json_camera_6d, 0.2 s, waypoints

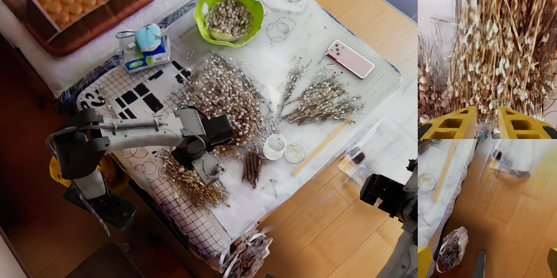R 397 127 787, 19 -3 98, 89 42 -16, 94. L -42 60 1059, 0 35 94, -77 60 -22, 17. Camera 1088, 0 -37 -93
{"right": {"position": [0.397, 0.127, 0.787], "rotation": [0.411, -0.906, -0.105, 0.892, 0.423, -0.159], "gripper": 0.094}, "left": {"position": [-0.042, 0.060, 1.059], "rotation": [0.640, 0.718, -0.272, -0.768, 0.600, -0.224], "gripper": 0.017}}

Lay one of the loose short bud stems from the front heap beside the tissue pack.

{"right": {"position": [0.397, 0.127, 0.787], "rotation": [0.411, -0.906, -0.105, 0.892, 0.423, -0.159], "gripper": 0.094}, "left": {"position": [-0.046, 0.071, 1.063], "rotation": [0.630, 0.726, -0.277, -0.777, 0.579, -0.248], "gripper": 0.017}}
